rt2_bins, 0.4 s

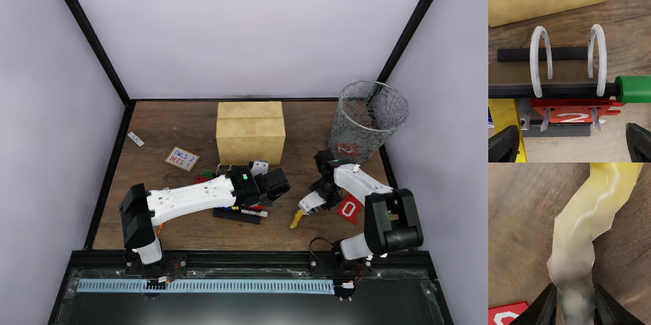R 206 -264 39, -3 0 -100, 82 57 -3, 25. L 196 -22 175, 48 -8 -87, -19 -98 -1, 76. Camera -172 3 959, 52 1 -86, 0 -100 -1

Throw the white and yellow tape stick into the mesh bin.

0 128 128 128 128 127 128 255 128 128 128 128 128 128 44
